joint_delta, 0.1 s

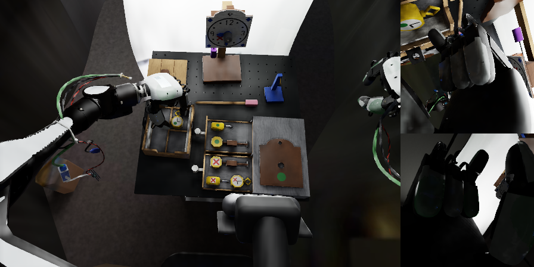R joints -2 -24 41 -85 -23 22, 460 -284 232, 38 53 -76, -92 18 -34, 25, tips 41 96 68, 43 49 76, 23 76 1, 39 72 -12, 53 71 -25. L joints 38 -59 84 63 -39 -14, 439 176 57, -50 -55 -67, 74 -68 0, 43, tips 32 -107 77, 36 -42 85, 15 -76 10, 30 -76 -4, 44 -76 -15. Camera 114 81 784, 36 2 -93, 6 -100 0

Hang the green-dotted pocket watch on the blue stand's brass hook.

R500500500500500500506t500500500i500501500 L520479523483475516506
